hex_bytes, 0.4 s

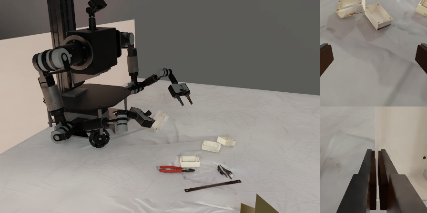R -45 730 1747, 57 45 69, 61 32 -72, 2. L 191 717 2033, 43 61 -66, -81 -7 -58, 74. Base. Camera 947, 0 34 94, 100 0 0

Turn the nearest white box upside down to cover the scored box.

97E5D68B7B00C265F9FFF920B208C74BCC47999000800800800
